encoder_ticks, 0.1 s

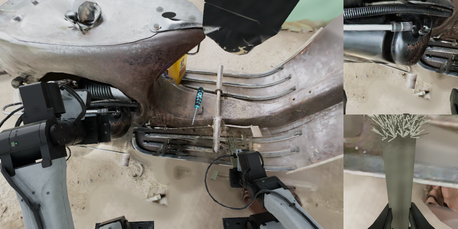R joints 10 59 18 -28 5 11, 194 -208 259, 36 -2 -93, -2 -100 1, 17. L joints 14 76 99 -83 6 10, 275 278 571, 50 2 -86, 3 -100 0, 98. Camera 37 52 1068, 48 -1 -88, -4 -100 -1
2167,2718,2253,1727,2102,2167,17,2206,2911,3170,1104,2117,2165,98

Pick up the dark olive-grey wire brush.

2269,2648,2318,1554,2178,2344,0,2206,2911,3170,1104,2117,2165,98
